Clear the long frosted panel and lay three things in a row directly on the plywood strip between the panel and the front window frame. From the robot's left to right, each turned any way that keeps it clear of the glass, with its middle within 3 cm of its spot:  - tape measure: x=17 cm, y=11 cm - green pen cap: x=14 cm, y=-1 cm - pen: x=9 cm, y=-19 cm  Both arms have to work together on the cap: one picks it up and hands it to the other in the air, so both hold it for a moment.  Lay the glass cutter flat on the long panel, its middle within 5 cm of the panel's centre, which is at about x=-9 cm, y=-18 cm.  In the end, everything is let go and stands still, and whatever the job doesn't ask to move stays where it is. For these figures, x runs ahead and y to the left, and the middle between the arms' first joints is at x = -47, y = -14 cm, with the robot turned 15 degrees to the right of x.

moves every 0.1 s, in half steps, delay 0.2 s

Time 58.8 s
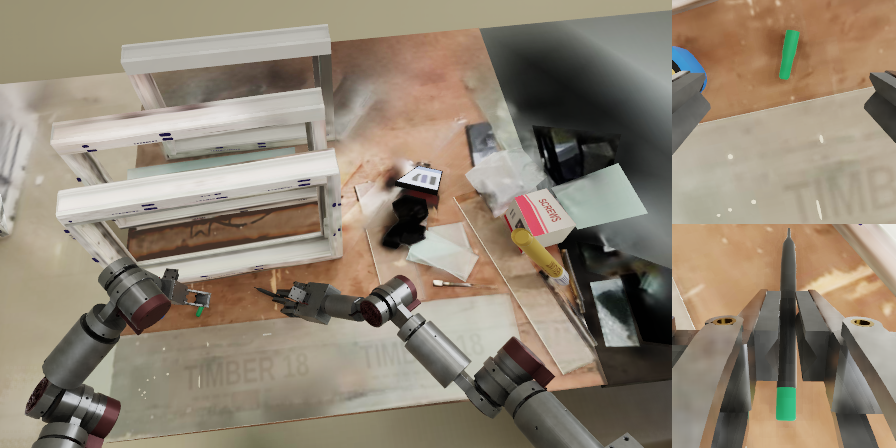C560 R456803370437569536538488592009e564742300 L407780359502597524600501490081e374726294

R500506500
R500506500
R500504500
R500504498
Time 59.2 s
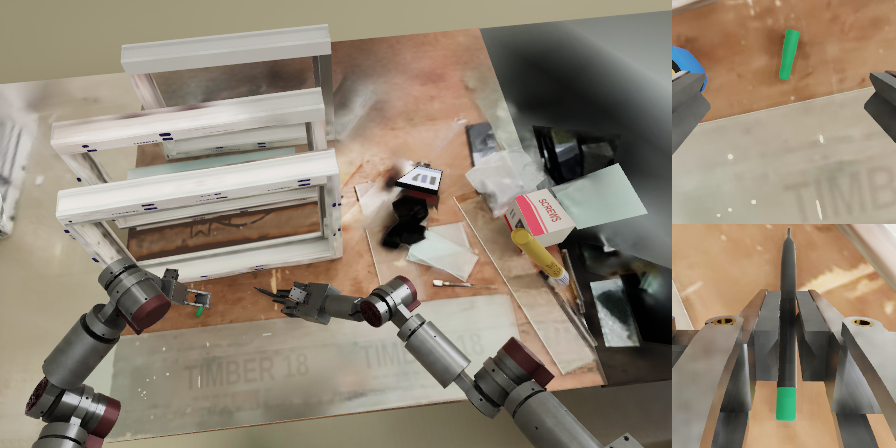C560 R456803371437569535538488592009e564742300 L407780359502597524600501490081e374726294

R500500500
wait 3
R500502500500500500532
R500500500500500500532
R500498500500500500525
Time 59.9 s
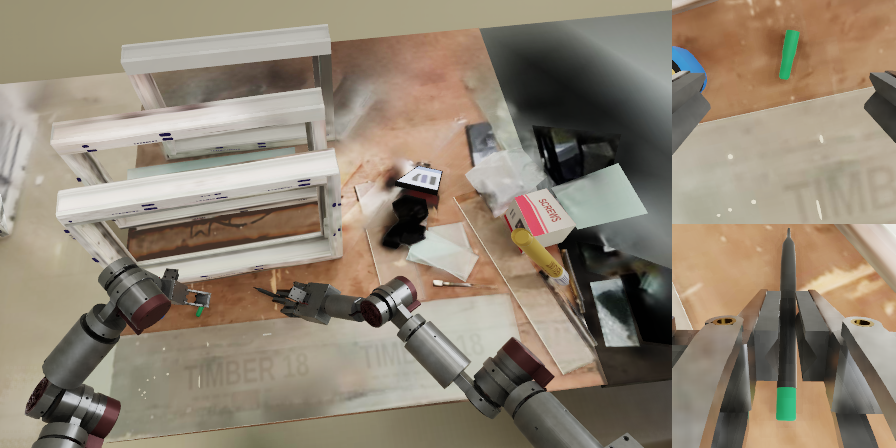C560 R456803371437569535538488592009e564742300 L407780359502597524600501490081e374726294

R500498498500500500506
R500480500
R500464500
R522438502
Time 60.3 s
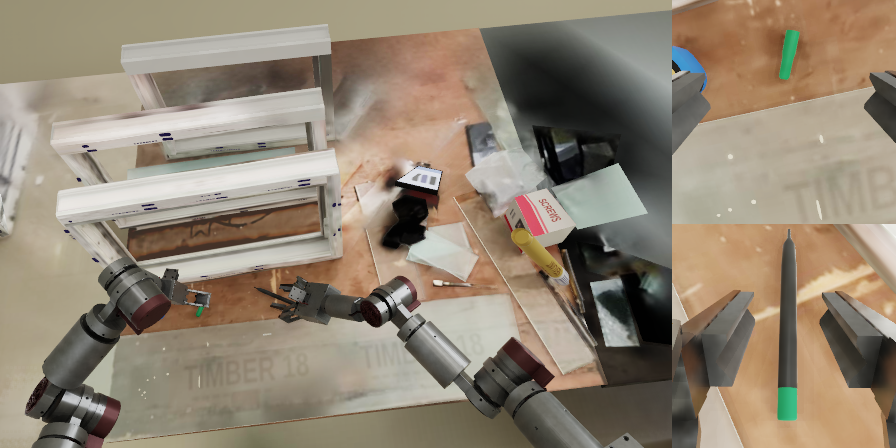C560 R456803371437569536538488592039e564742300 L407780359502597524600501490081e374726294

R544414505
R557408509e533506512
R561410509e527502509
R538452504
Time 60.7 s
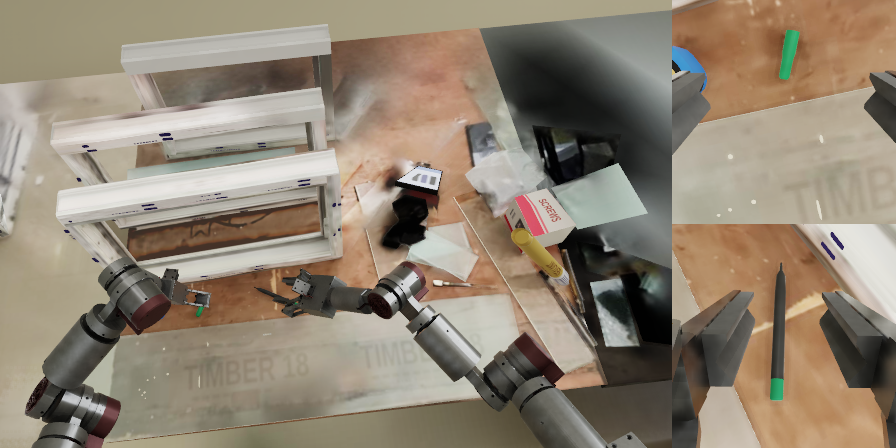C560 R461788370436569535538488592039e569742303 L407780359502597524600501490081e374726294

R511490505
hold
hold
hold
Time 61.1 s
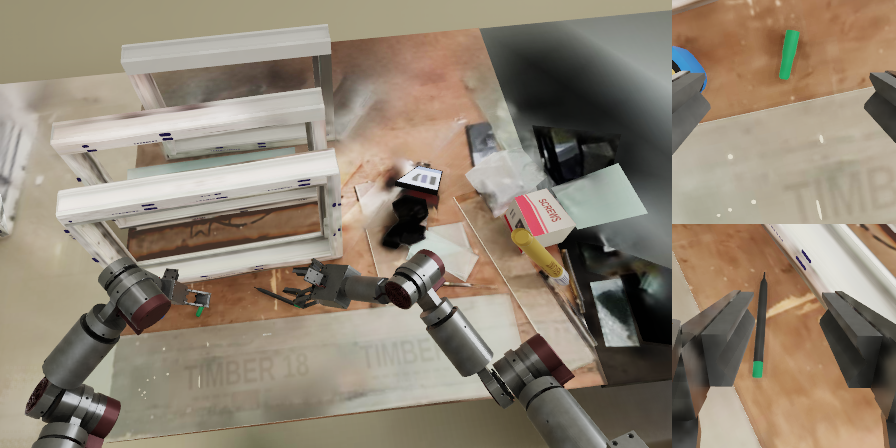C560 R467778371436568535538488592039e571742305 L407780359502597524600501490081e374726294

hold
R514506504500500496500e502498502
R550522518504498482500e507496507
R599540535506496466500e512488515
R644550545505494454500e520484522
R682548545500494446500e523480527
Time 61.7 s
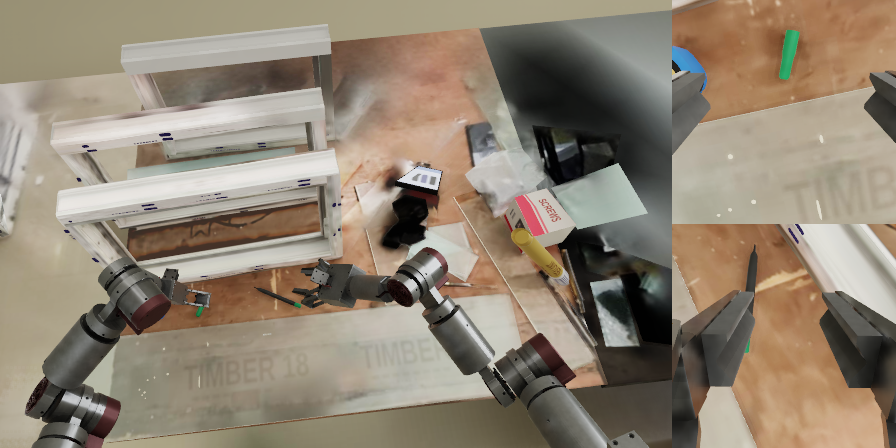C560 R475783373443574536535483592039e573741306 L407780359502597524600501490081e374726294

R707540536494496443500e527476529
R717526521488496444500e529476527
R713512500484496448500e529476525
R691498484481498458500e530478523
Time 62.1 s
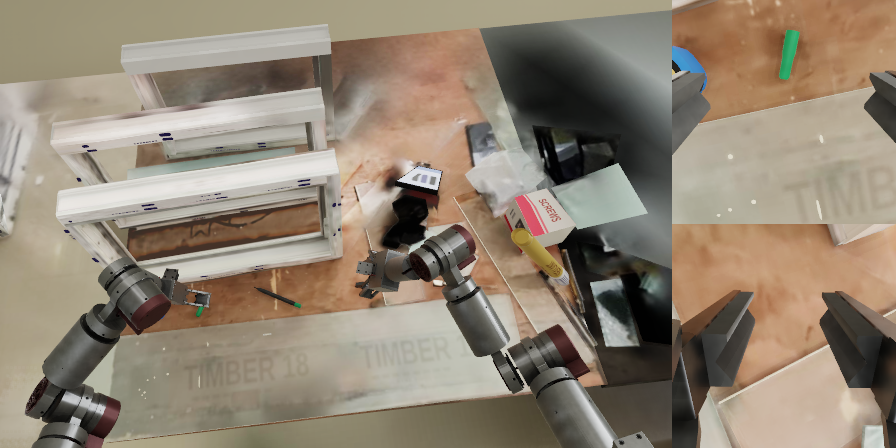C560 R508792380471590533522472594039e577738310 L407780359502597524600501490081e374726294

R660490474478500465500e524480519
R618486471481502476500e518482516
R567488481489502487500e513492508
R525496495e506498503
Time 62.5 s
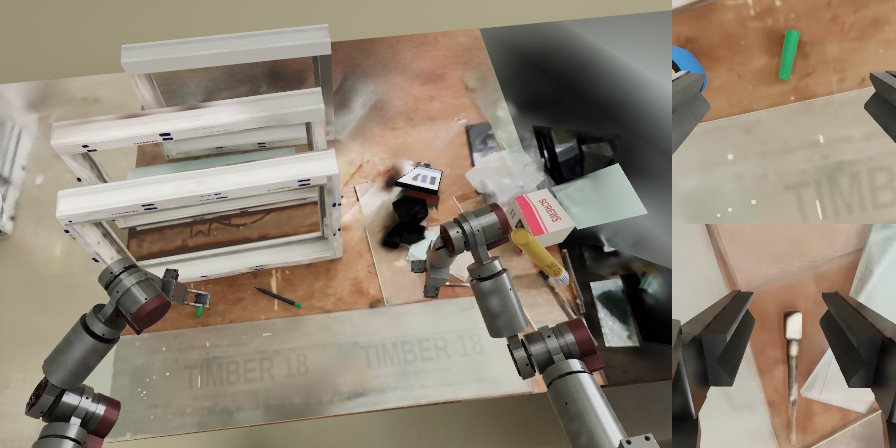C560 R552793376504598517510482598039e583733315 L407780359502597524600501490081e374726294

R504498498
hold
hold
hold
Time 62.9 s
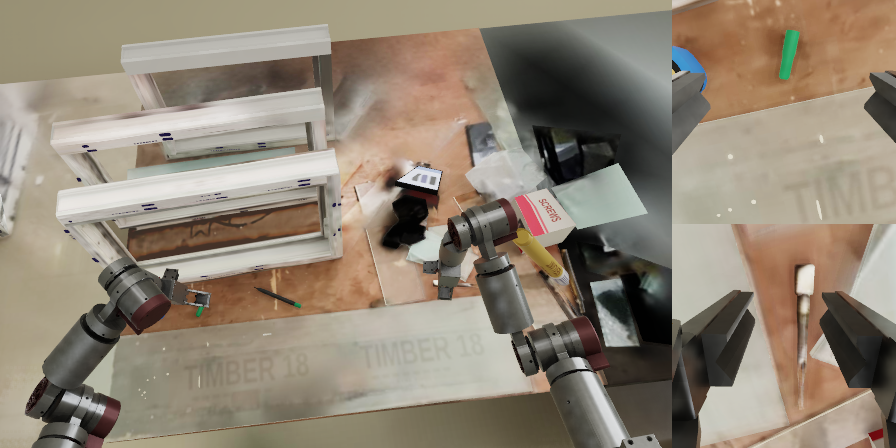C560 R558792374508599514510485598039e584732316 L407780359502597524600501490081e374726294

hold
R507512513e498502498
R521538531500496498500e495506493
R525544529500494498500e493508491
R513524510e496506496
R502506500
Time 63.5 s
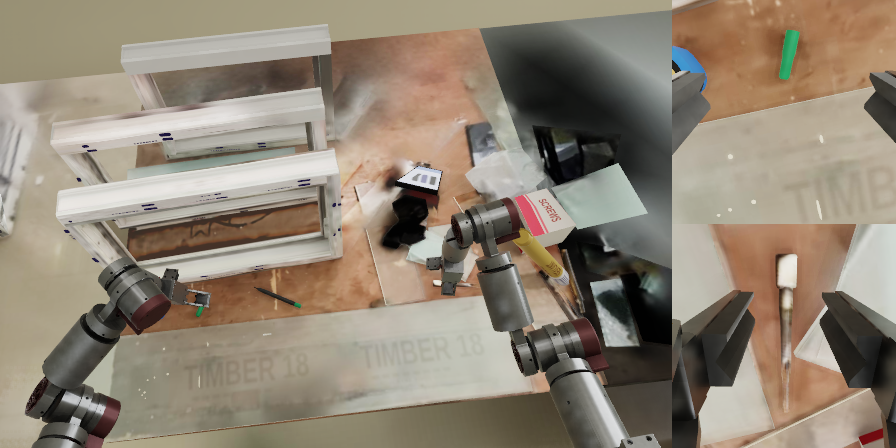C560 R561794378509598515508484598039e584732316 L407780359502597524600501490081e374726294

hold
hold
hold
R498502500500500500488
R496504500498500500488
